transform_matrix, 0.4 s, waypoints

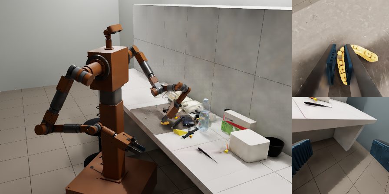R 380 -398 45, 93 -2 -37, 9 -95 29, 88. L 378 68 30, -55 -12 -83, -21 98 0, 11. Camera 851 -1619 849, -32 88 -34, 94 34 0
right matrix: 0.356 0.093 0.930 0.380 0.303 -0.953 -0.021 -0.398 0.884 0.289 -0.368 0.045; gripper: 0.088
left matrix: -0.808 -0.214 -0.549 0.378 -0.177 0.977 -0.121 0.068 0.562 -0.001 -0.827 0.030; gripper: 0.011

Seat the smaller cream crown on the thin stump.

right matrix: 0.357 0.093 0.930 0.379 0.303 -0.953 -0.021 -0.396 0.884 0.289 -0.368 0.044
left matrix: -0.808 -0.213 -0.550 0.379 -0.175 0.977 -0.121 0.070 0.563 -0.002 -0.826 0.044; gripper: 0.016
